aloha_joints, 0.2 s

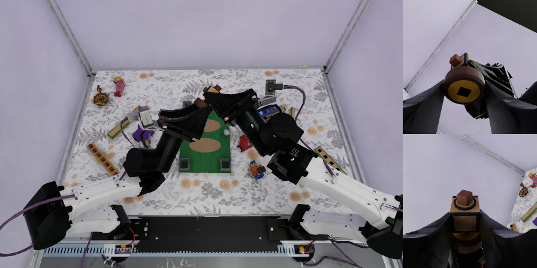R joints 54 61 57 17 19 60, 247 -9 428, 81 55 21, 41 -25 -88, 31. L joints -57 67 38 69 -19 -36, 226 18 413, 66 -43 61, -74 -28 61, 51. Camera -169 11 944, 51 1 -86, 1 -100 -1
[-0.989, 1.163, 0.655, 1.207, -0.324, -0.632, 0.56, 0.934, 1.062, 0.997, 0.293, 0.328, 1.048, 0.34]

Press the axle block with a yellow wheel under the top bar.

[-1.001, 1.191, 0.670, 1.233, -0.344, -0.626, 0.12, 0.942, 1.067, 0.995, 0.281, 0.308, 1.049, 0.00]
